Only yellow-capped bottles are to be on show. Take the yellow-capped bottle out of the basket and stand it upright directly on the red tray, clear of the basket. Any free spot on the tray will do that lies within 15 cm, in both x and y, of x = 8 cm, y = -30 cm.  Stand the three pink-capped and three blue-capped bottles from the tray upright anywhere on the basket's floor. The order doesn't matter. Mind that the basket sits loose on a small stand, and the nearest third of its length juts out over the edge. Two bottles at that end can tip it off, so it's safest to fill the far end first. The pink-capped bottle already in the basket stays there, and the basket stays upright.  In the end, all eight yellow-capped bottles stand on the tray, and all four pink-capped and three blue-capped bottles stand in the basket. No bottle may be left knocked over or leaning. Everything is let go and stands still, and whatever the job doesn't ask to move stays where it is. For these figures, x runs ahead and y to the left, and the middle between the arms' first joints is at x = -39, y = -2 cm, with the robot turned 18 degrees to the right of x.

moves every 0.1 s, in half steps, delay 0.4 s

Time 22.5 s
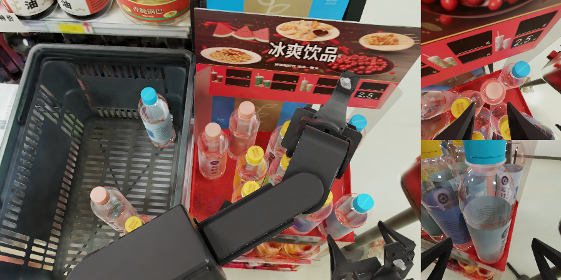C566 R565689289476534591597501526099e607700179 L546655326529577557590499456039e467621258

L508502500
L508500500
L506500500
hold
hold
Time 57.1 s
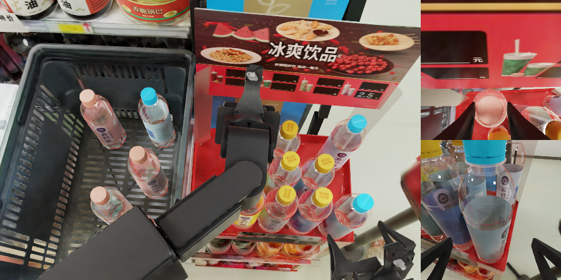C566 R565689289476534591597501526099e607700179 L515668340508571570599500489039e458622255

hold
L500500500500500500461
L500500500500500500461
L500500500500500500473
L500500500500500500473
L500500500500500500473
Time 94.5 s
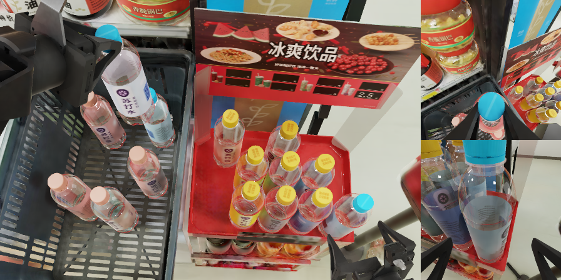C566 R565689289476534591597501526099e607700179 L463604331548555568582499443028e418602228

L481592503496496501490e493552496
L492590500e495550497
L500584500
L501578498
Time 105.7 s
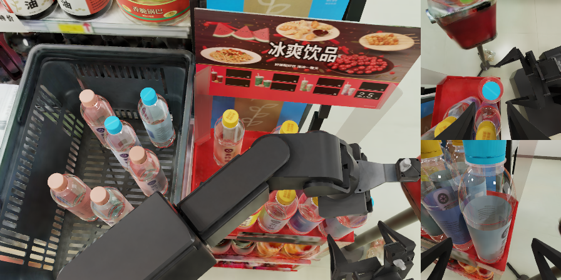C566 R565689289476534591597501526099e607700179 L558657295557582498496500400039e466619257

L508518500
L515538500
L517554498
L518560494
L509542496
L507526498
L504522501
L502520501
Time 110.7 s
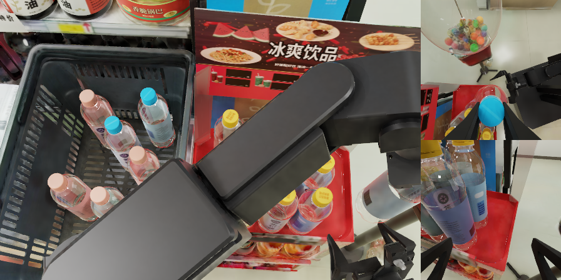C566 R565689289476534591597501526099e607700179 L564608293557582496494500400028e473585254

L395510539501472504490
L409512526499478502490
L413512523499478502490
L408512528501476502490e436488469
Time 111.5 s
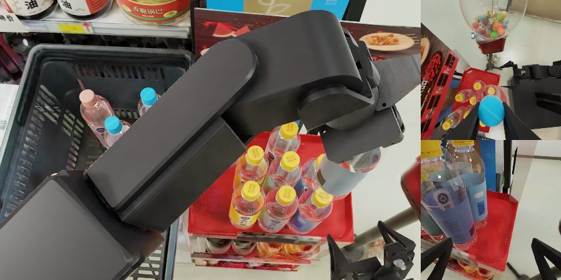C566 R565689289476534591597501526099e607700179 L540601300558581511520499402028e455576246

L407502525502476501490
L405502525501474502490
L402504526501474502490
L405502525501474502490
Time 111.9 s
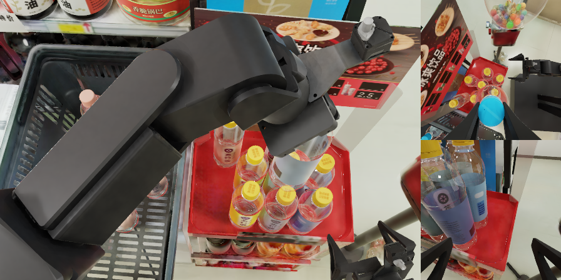C566 R565689289476534591597501526099e607700179 L525602304555581519535498406028e445575241

L403502524501474502490e460492465
L403502524501476502490
L401500524501474502490
L403500524502472501490
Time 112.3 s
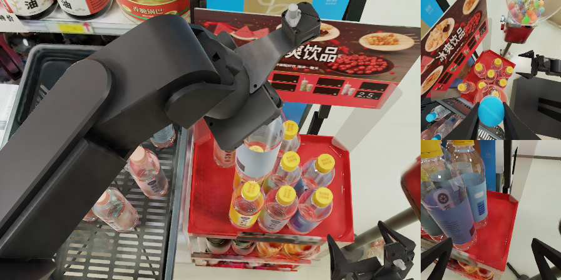C566 R565689289476534591597501526099e607700179 L511602308552581526548497413028e437575236

L398500525502472501490
L398500525502474501490
L396498527502472501490
L393498528501470502490
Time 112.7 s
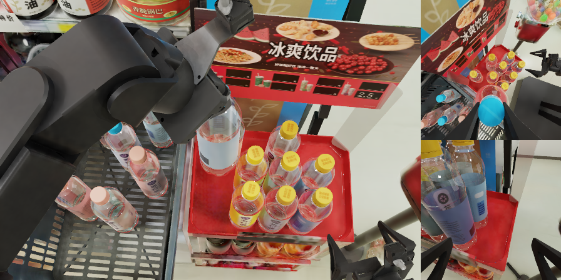C566 R565689289476534591597501526099e607700179 L497603311548581533560497420028e431575231

L390498527501470502490
L390498527502470501490
L390496525502470501490
L388498525500470500490
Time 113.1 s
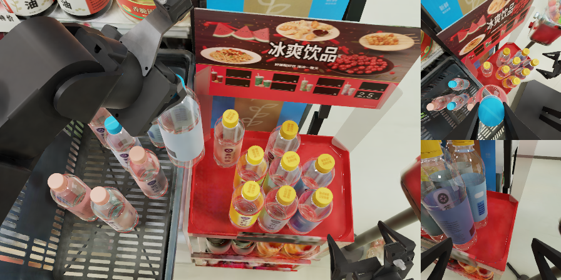C566 R565689289476534591597501526099e607700179 L484604314543581539570497429028e427576227

L388498525500470500490
L388498525502470501490
L387502522501470502490
L387502520500470500490
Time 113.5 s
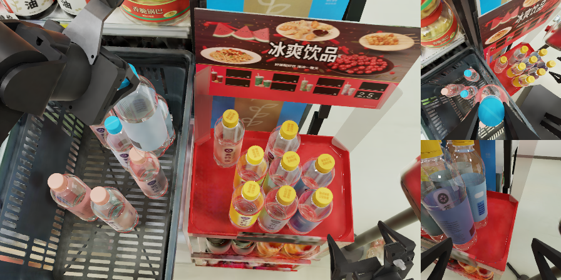C566 R565689289476534591597501526099e607700179 L469604318537581545580497440028e424577225

L387504520500470500490
L388510518500470500490
L386518518499470502490
L399542513498474501490
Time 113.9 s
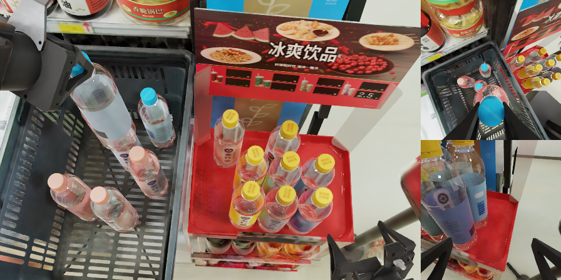C566 R565689289476534591597501526099e607700179 L455603322531581550587497452028e422577223

L415564509498478499490
L440586501498484501490
L458592495495490503490
L476590490495496503490
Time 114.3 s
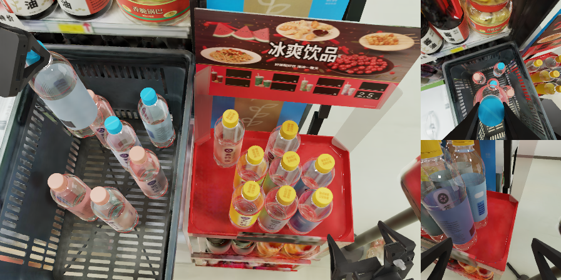C566 R565689289476534591597501526099e607700179 L441604327523580555593497465028e421579223

L483586494
L482586491
L476588490
L474590489495496503490
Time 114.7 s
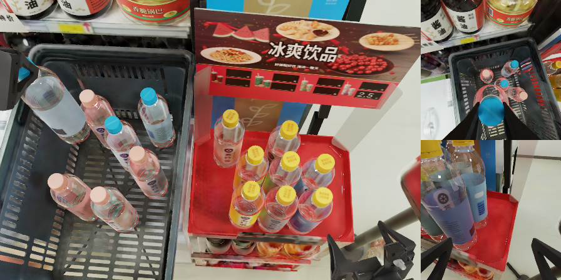C566 R565689289476534591597501526099e607700179 L436619328521580557595496470028e419584223

L476590490
L478588490
L480588491e486550498
L480588491e486552498
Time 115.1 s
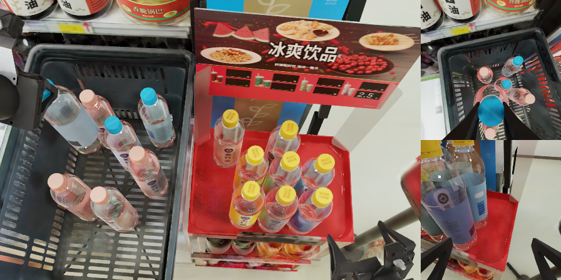C566 R565689289476534591597501526099e607700179 L437634328521580556595496470028e417591224

L482584491
L480574491
L477564492
L477554492
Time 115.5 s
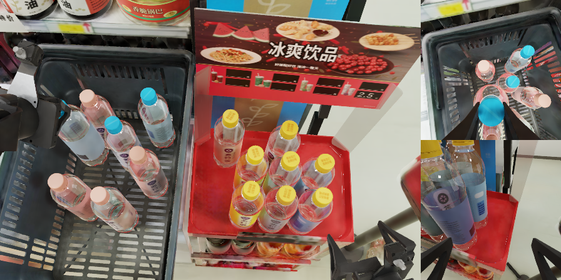C566 R565689289476534591597501526099e607700179 L437650328521580556595496470028e416598225

L477550492
L477542494
L476538496
L476534496
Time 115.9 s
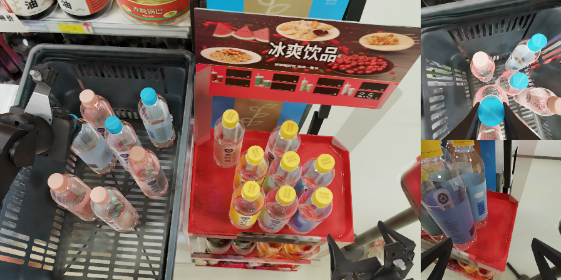C566 R565689289476534591597501526099e607700179 L438661328521580556595495470028e416605226

L478530496
L482528497
L484526498
L486528498
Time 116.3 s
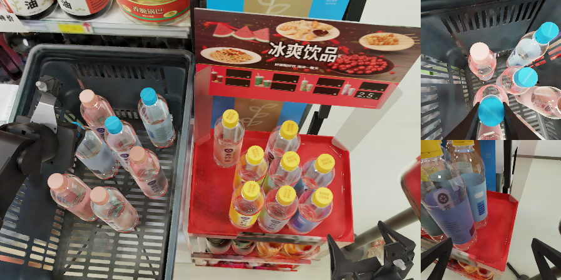C566 R565689289476534591597501526099e607700179 L437667328521580556596495471028e416607227

L486528498
L484522498
L482516497
L482512497
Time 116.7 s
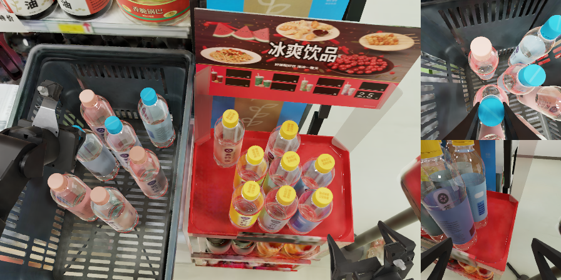C566 R565689289476534591597501526099e607700179 L437669328521580556596495471028e416609227

L482510497
L482510497
L484510498
L486510496
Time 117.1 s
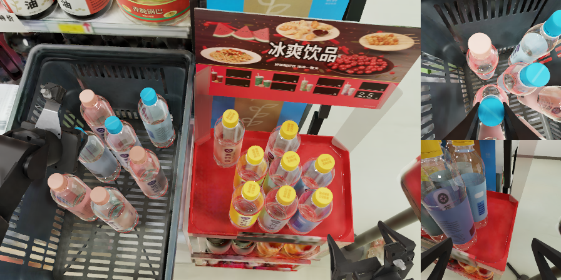C566 R565689289476534591597501526099e607700179 L437671328521580556596495471028e416609227

L488510497
L491510496
L493508496
L495508497
L495508497
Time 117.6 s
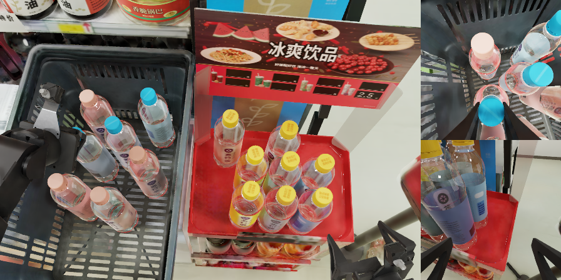C566 R565689289476534591597501526099e607700179 L436671328520580556596496471028e416609227

L495508497
L495506497
L497504497
L498504499
L498502499
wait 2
L498502499500500500514
L498500499500500500513
L498500499500500500512
L506496500
L506496500
L506496500
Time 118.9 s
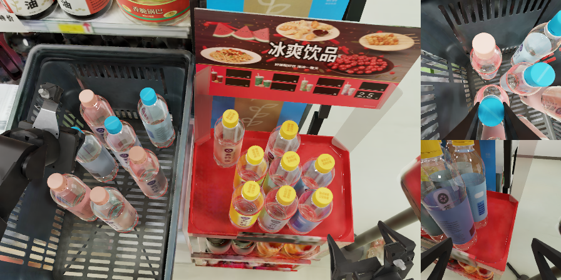C566 R565689289476534591597501526099e607700179 L434672328519581556596498472038e416609227

L506496500
L502478492
L498460485
L495434480504500499500
L492408481509500498500
L496386474511504497500
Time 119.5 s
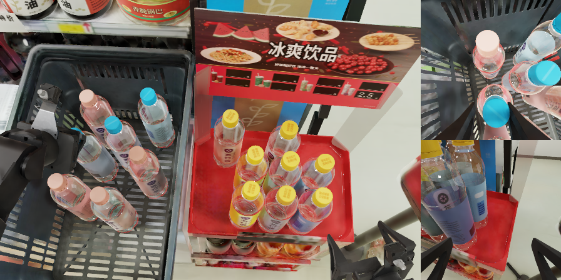C566 R565689289476534591597501526099e607700179 L435672327518581555596498472039e416608226

L498378468513506497500
L495390455514504495540
L495404447513504497540e461482428
L496436437509506498536e463496426
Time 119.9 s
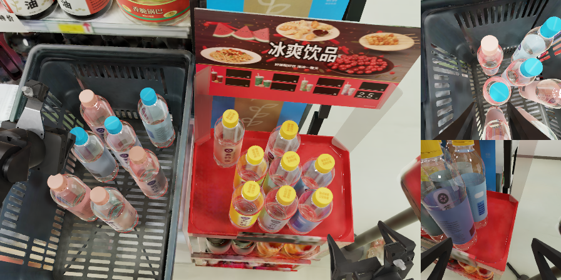C566 R565689289476534591597501526099e607700179 L432658323518580557596498472039e411603219

L499456442509504498517
L501480457504504499507
L499464463506506500500
L494448461508504500500
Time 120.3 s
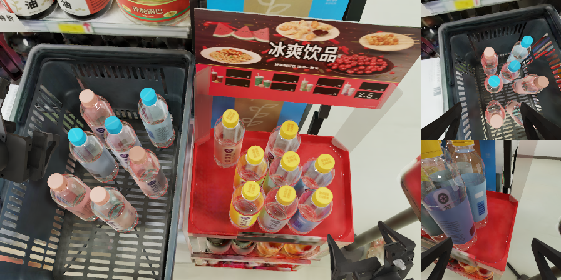C566 R565689289476534591597501526099e607700179 L430639314521574563595498470083e405598208

L488442474511502499500
L492452490507502498500
L504476501
L503486503
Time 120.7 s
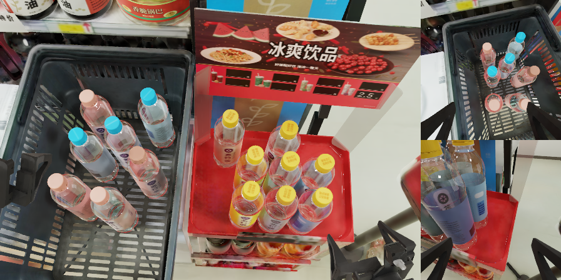C566 R565689289476534591597501526099e607700179 L428635306522573565595500469089e401598199

L501490504
L501490504
L501490504
L503490503
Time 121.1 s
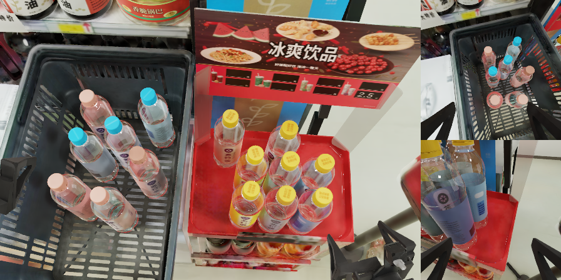C566 R565689289476534591597501526099e607700179 L427630304523571567595500468089e400597195

L505492503
L505496503
L503498503
L504500501
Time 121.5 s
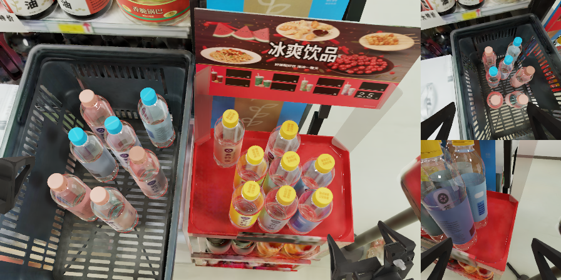C566 R565689289476534591597501526099e607700179 L426629304523571567595500468089e400597195

hold
hold
hold
hold
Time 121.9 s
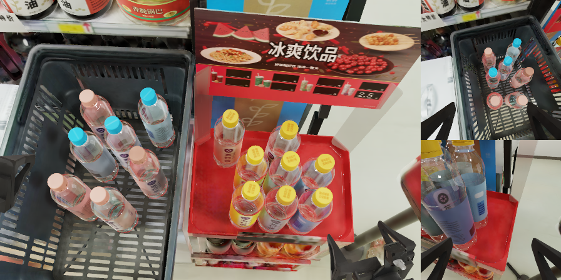C566 R565689289476534591597501526099e607700179 L426629304523571567595500468089e400596195

hold
hold
hold
hold
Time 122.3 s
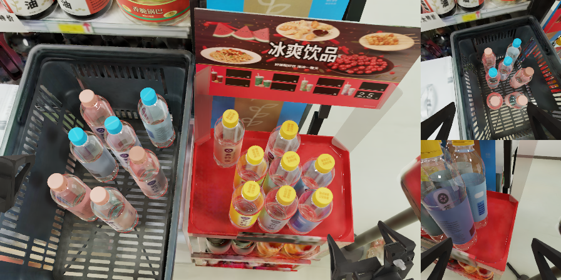C566 R565689289476534591597501526099e607700179 L426629304523571567595500468089e400596195

hold
hold
hold
hold
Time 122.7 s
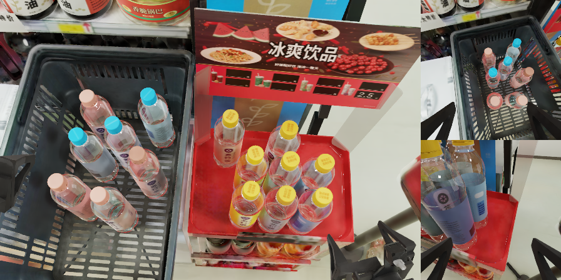C566 R565689289476534591597501526099e607700179 L426629304523571567595500468089e400596195

done
